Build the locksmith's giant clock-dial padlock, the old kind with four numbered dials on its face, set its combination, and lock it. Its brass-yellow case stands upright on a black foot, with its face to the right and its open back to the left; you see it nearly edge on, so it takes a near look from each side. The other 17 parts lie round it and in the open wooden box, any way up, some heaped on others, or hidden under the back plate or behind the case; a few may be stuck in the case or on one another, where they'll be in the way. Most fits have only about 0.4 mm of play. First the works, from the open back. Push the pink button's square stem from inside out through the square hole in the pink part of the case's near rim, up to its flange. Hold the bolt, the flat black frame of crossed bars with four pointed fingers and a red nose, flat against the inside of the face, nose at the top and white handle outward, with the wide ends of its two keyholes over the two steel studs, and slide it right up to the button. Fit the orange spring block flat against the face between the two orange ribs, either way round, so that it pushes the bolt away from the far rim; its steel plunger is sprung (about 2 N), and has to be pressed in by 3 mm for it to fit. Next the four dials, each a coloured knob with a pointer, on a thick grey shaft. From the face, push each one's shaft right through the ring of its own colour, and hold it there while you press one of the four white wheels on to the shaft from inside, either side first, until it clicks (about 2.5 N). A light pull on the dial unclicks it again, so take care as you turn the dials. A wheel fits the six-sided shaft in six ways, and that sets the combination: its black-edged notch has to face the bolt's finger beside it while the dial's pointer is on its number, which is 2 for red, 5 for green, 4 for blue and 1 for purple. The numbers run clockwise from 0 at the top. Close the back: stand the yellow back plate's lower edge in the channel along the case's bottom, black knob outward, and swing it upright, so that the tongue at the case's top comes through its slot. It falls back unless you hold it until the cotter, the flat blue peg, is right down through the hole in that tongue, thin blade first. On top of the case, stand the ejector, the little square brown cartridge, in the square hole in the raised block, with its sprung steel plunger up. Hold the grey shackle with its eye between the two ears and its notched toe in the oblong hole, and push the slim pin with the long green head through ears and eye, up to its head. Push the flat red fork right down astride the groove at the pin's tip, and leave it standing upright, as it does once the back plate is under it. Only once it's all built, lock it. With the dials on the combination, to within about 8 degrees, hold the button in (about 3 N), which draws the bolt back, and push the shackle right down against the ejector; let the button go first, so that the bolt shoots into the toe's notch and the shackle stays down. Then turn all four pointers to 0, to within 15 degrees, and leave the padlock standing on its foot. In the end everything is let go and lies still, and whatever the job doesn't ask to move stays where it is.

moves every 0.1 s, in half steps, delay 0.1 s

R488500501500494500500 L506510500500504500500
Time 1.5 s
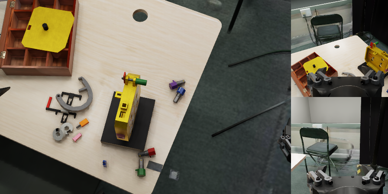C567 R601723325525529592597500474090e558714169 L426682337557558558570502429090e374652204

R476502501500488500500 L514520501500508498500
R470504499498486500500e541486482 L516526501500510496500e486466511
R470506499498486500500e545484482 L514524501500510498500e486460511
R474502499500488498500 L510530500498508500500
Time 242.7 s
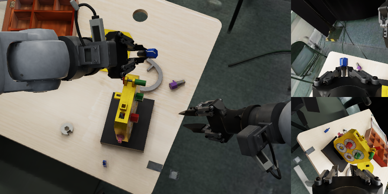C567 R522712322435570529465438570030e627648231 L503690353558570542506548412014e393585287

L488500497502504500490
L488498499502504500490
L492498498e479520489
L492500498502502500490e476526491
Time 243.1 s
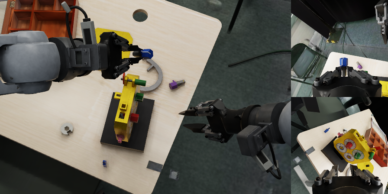C567 R522712322435570529465438570030e627648231 L500690352559569542504550413014e389588284

L494498498502504498490
L490498498502504498490
L488500501502504500490
L488498501e479522487
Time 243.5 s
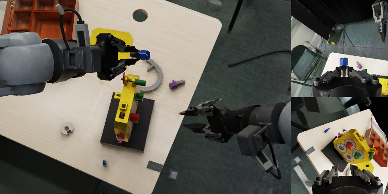C567 R522712322435570529465438570030e627648231 L499690352561568541502551414014e385592282

L488498503502502500490e475526485
L490496502504504498490
L490498500
L488500501502502500490
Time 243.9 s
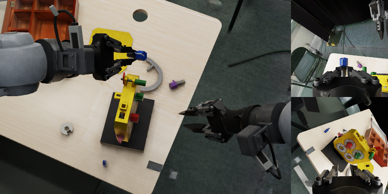C567 R522712322435570529465438570030e627648231 L497689351563567541499552415014e382595280

L492500500
L494500500e492510494
Le492512496
hold
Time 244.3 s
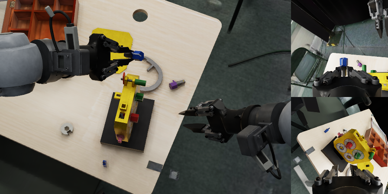C567 R522712322435570529465438570030e627648231 L496689351563566541499553415014e381595278

hold
hold
R470436555516494507500e488488535
R410306644543482522500e460464596
R423332622535486518500e466468582
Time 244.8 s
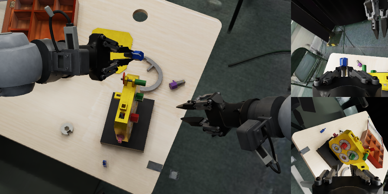C567 R517703329431565531465432564030e625647234 L496689351563566541499553415014e380596278

R440354589527490515500e469470561
R472436539512494507500e483488529
R481458521508496506500
hold
